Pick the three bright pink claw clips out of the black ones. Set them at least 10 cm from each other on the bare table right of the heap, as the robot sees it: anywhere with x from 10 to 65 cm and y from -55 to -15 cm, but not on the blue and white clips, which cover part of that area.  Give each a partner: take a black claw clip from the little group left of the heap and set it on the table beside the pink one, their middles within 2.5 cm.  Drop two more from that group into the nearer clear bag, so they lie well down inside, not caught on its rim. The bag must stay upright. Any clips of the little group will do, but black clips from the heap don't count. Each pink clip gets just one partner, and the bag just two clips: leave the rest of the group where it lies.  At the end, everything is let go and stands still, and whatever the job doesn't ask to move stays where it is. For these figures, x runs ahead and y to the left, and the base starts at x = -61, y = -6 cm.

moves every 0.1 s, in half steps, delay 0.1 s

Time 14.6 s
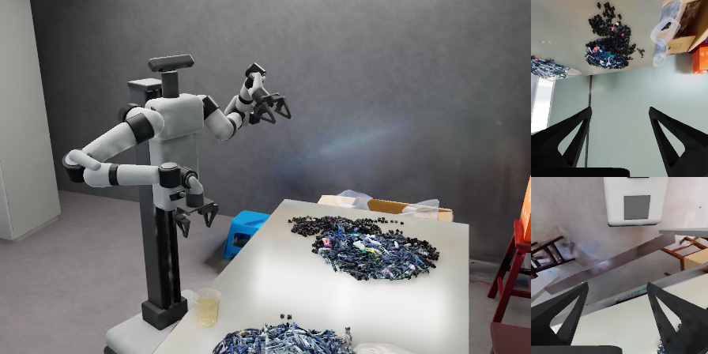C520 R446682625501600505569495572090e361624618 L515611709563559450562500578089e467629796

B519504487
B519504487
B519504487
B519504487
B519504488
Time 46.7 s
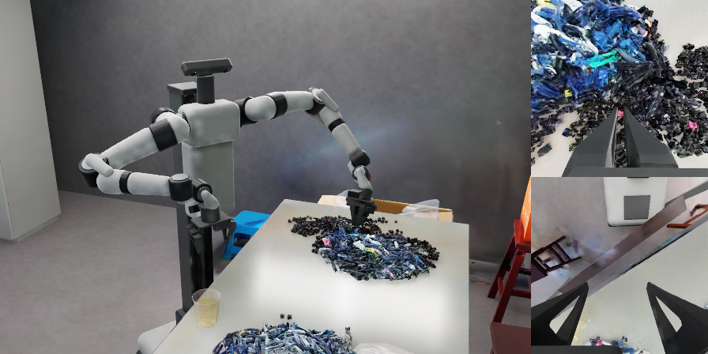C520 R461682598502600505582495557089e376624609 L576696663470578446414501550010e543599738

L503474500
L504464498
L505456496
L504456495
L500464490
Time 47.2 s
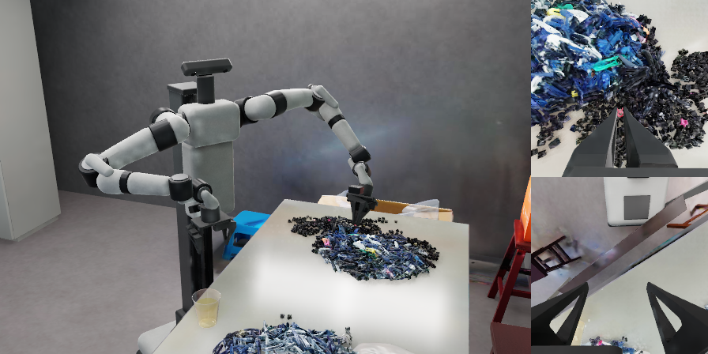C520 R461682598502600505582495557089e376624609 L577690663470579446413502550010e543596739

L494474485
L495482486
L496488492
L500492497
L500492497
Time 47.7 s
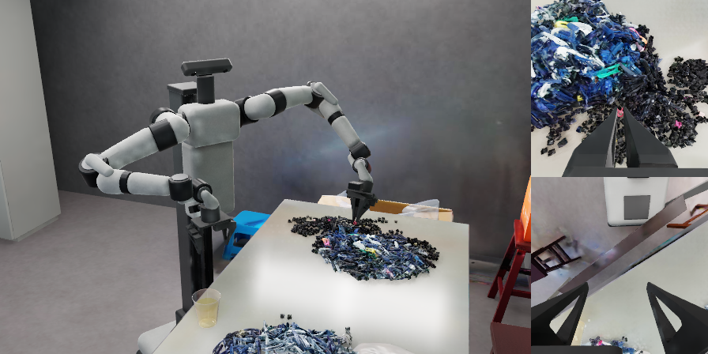C520 R461682598502600505582495557089e376624609 L576688661470579446413501550010e542593739

L500492497
L500492497
L500492497
L498496499
L500498500
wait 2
L500486497502504497500
L500472497505508494500
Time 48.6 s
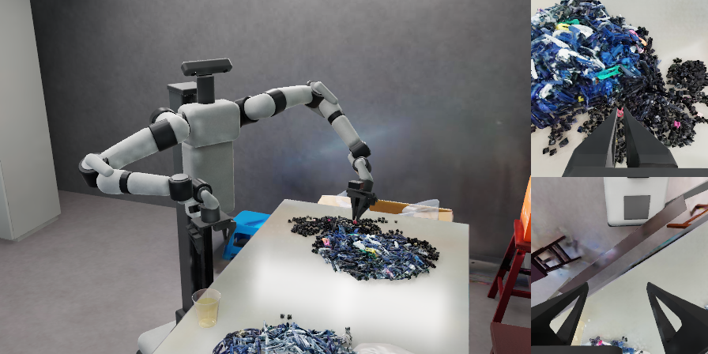C520 R461682598502600505582495557089e376624609 L576687661470579447414501550010e542592739

L490450477507512490500
L482438461510514487500
L459450419509518484500
L449468391510520483500
L431486373508520486500
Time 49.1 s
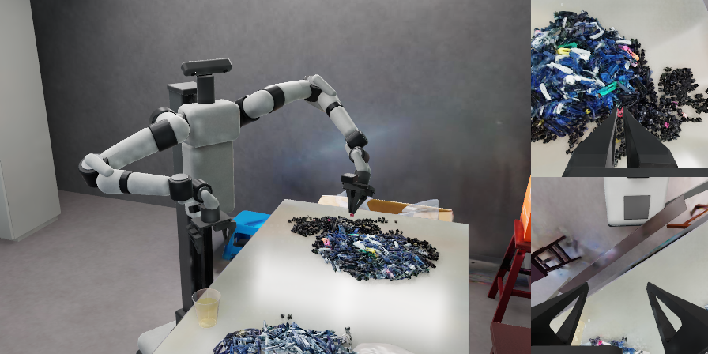C520 R461682598502600505582495557089e376624609 L569677649474587459420504560009e542591736

L422496368507522488500
L424494368508522486500
L425488363508520486500
L422486361505520486500
L420492364507522488500
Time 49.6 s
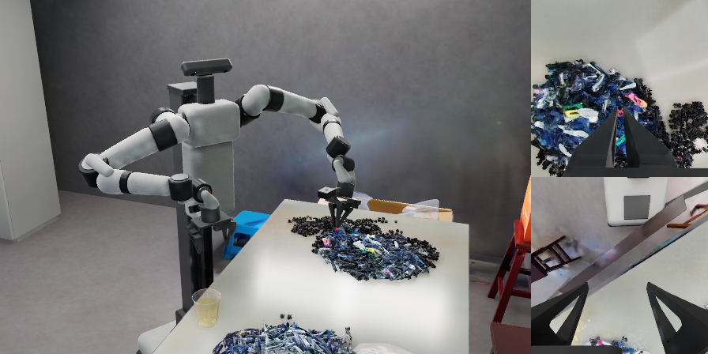C520 R461682598502600505582495557089e376624609 L550677619478594472433506574009e547608718

L431494373508520486500
L434488375508518486500
L438488383507518488500
L441490393507518488500
L449508409507516488500
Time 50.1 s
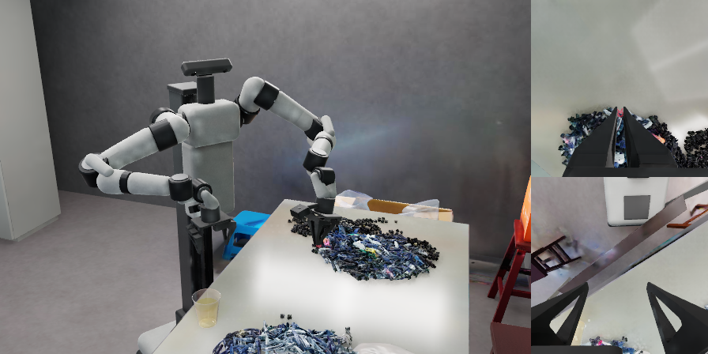C520 R461682598502600505582495557089e376624609 L536677592485598485445505583009e543616689

L451522418507516488500
L463542442507516490500
L472554461507516490500
L483556480507514490500
L493556492509512492500
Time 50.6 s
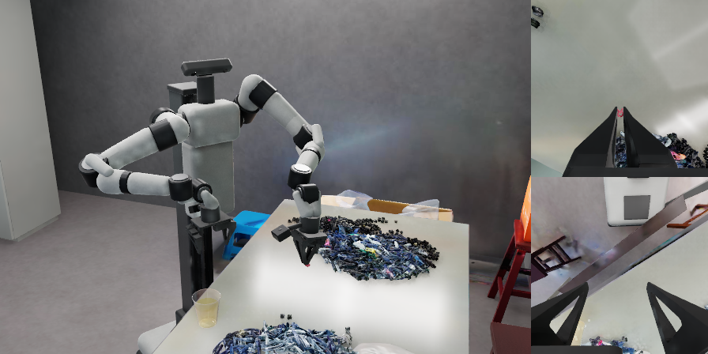C520 R461682598502600505582495557089e376624609 L528687579494600492456504590009e534618671

L495546496508512493500
L498536499506510492500
L492524497505512494500
L494518498505510494500
L498510499504506495519
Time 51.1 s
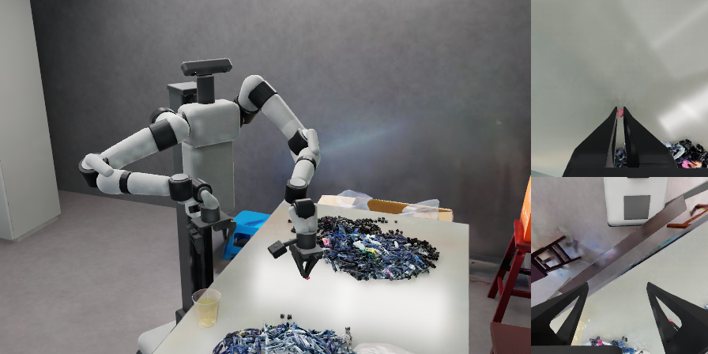C520 R461682598502600505582495557089e376624609 L528695579500600498464501593009e530620667

L498504499501502498519
L500502497500502500513
hold
hold
hold
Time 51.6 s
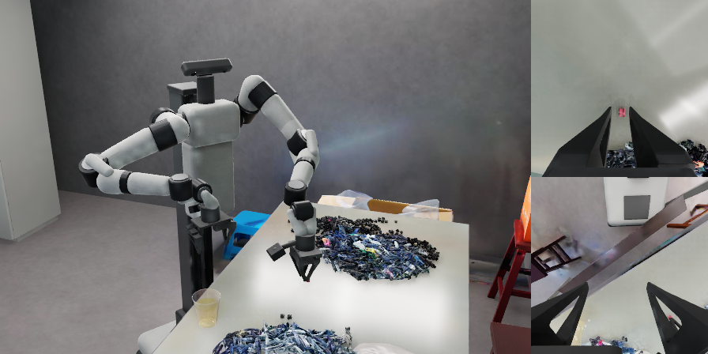C520 R461682598502600505582495557089e376624609 L528696579500600499465501594027e529620667

hold
hold
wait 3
L500484500500504500495
L500470500500508500495
L505434504500512500500
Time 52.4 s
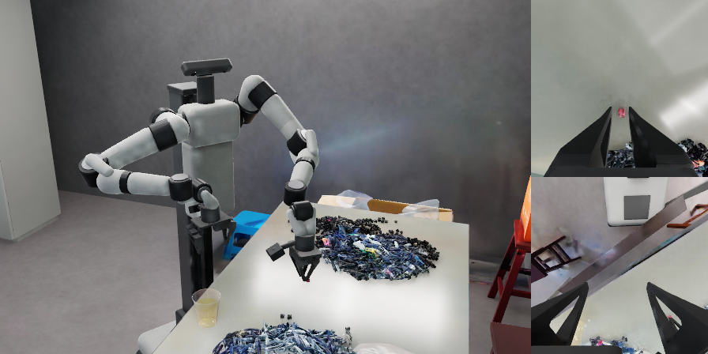C520 R461682598502600505582495557089e376624609 L527694579500600500468500595022e531618669

L510408510498512499500
L538410549498514499500
L561424586498516499500
L591462619501512498500e563434615
L599492632502512497500e549440622
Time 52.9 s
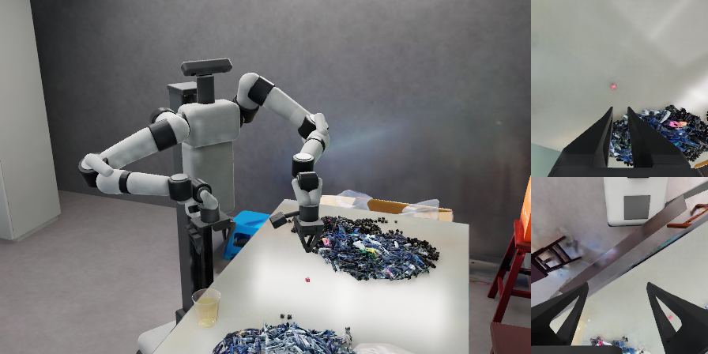C520 R460682598502600505582495556089e376624609 L535676593499600500483500599022e540607682

L595502631500514497500
L585498626498514499500
L583500627500514500500
L585502631500514500500
L582502631500514500500
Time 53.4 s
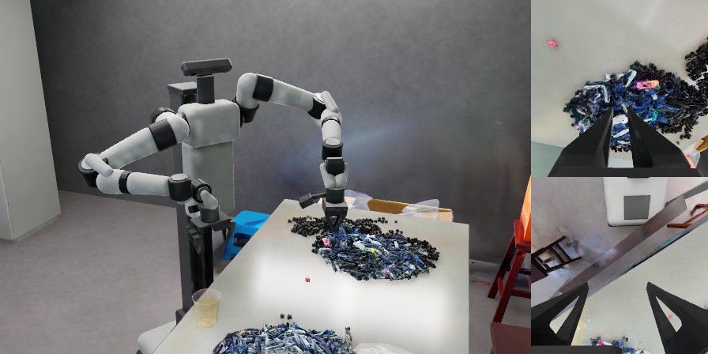C520 R460682598502600505582495556089e376624609 L557676623501600500498500600022e546595709

L579504631500512500500
L579502629500514500500
L581502628500514500500
L586502629500512500500
L585498626498512499500
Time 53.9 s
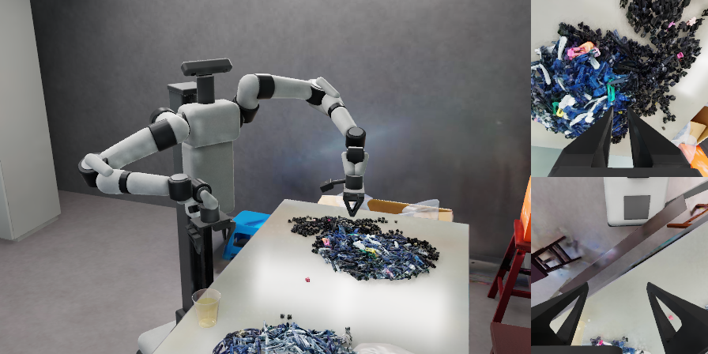C520 R460682598502600505582495556089e376624609 L575677655500600501513499599022e544588726

L582500621498514499500
L579506621500514500500
L560536597500510500500
L543562572499510502500
L515576536498506503500
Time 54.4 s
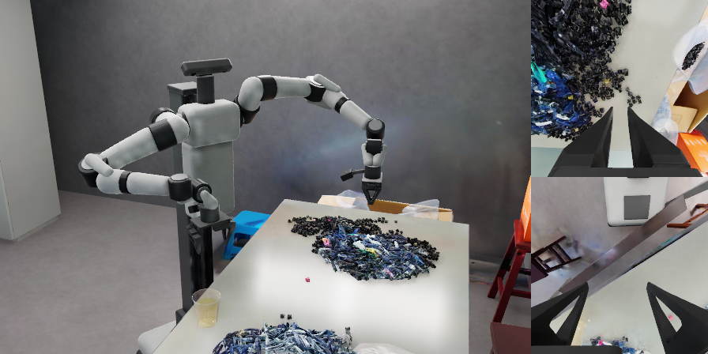C520 R460682598502600505582495557089e376624609 L594682683502600501525498597022e543588731

L501574508
L496552492
L502532491
L505512494
L508500493
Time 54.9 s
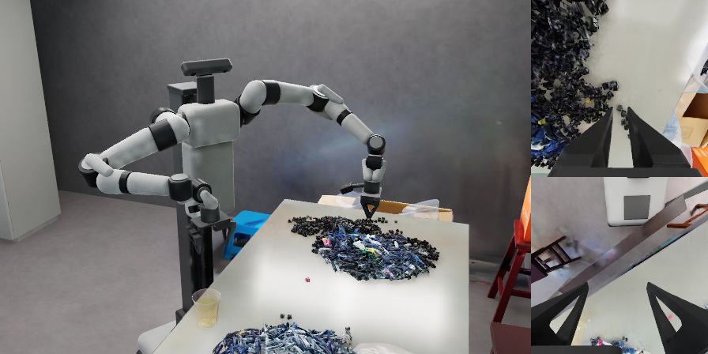C520 R460682598502600505582495557089e376624609 L593695684500600501526499596022e545595729

L508496493
L505498494
L505496494
L505498494
L504498495
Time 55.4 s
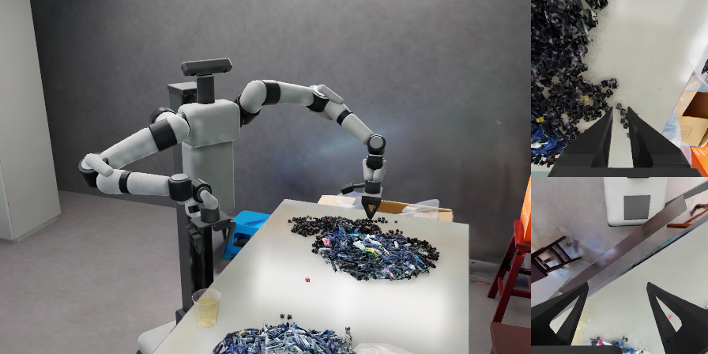C520 R460682598502600505582495557089e376624609 L593694684500600500526499597022e545595729

L502498497
hold
hold
L500510500500490500500
L502520501500480500500
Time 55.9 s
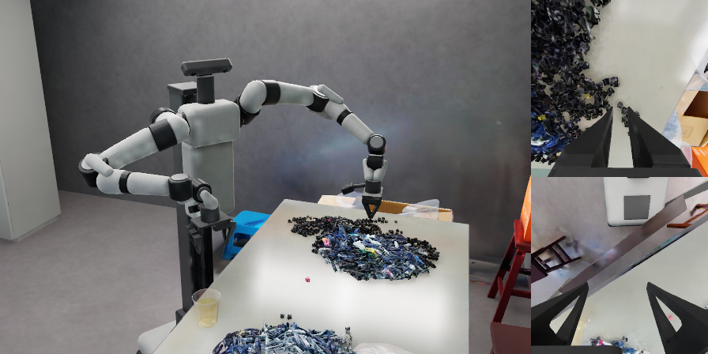C520 R460682598502600505582495557089e376624609 L595694683501600499524501597022e545595729

L498524503502486501500
L494530511505496504500
L492526507
L492520504
L494508501502502501495
